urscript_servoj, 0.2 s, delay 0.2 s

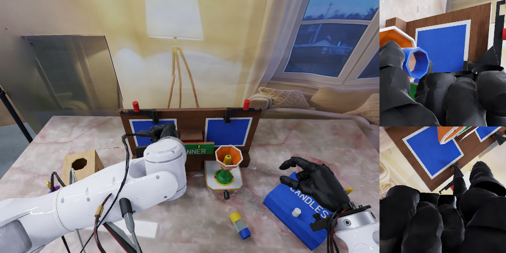R joints -120 -72 111 -116 -24 -26 6, 387 -241 273, 30 95 -7, -95 30 -9, 9, tips -8 -140 175, -8 -161 177, -18 -134 104, -4 -136 98, 14 -135 95. L joints 44 -63 -22 -108 98 -12 -79, 487 116 226, 11 49 -87, 98 -18 3, 28, tips 10 132 195, 9 174 183, 1 131 108, 14 131 99, 30 132 94. Camera 84 -9 723, 71 2 -70, 3 -100 0
servoj([-2.0876, -1.2530, 1.9298, -2.0225, -0.4134, -0.4559, 0.1126]) # right
rq_move(232) # right
set_thumb([-0.008, -0.140, 0.175]) # right
set_index([-0.008, -0.161, 0.177]) # right
set_middle([-0.018, -0.134, 0.104]) # right
set_ring([-0.004, -0.136, 0.098]) # right
set_little([0.014, -0.135, 0.095]) # right
servoj([0.7720, -1.0917, -0.3881, -1.8915, 1.7086, -0.2054, -1.3712]) # left
rq_move(178) # left
set_thumb([0.010, 0.132, 0.195]) # left
set_index([0.009, 0.174, 0.183]) # left
set_middle([0.001, 0.131, 0.108]) # left
set_ring([0.014, 0.131, 0.099]) # left
set_little([0.030, 0.132, 0.094]) # left

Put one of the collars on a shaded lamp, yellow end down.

rq_move(226) # right
set_thumb([-0.008, -0.139, 0.175]) # right
servoj([0.7783, -0.9514, -0.3767, -1.9857, 1.6918, -0.2693, -1.1549]) # left
rq_move(255) # left
set_index([0.009, 0.175, 0.184]) # left
